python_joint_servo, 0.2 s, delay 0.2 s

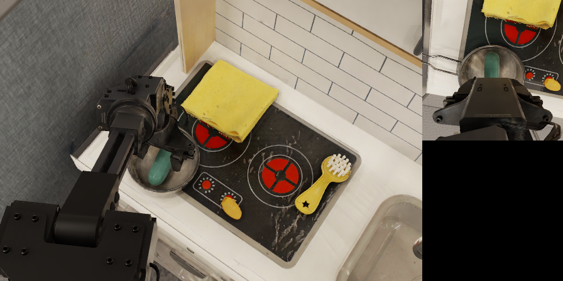R joints 32 12 27 -1 52 16, 249 150 52, -2 -4 -100, 28 -96 3, 44. Camera 59 -80 765, 31 24 -92, 61 -79 0
arm.servo_j([0.551, 0.208, 0.470, -0.024, 0.915, 0.282])
arm.gripper.move(0.044)

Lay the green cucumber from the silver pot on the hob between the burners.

arm.servo_j([0.551, 0.207, 0.466, -0.009, 0.913, 0.276])
arm.gripper.move(0.043)
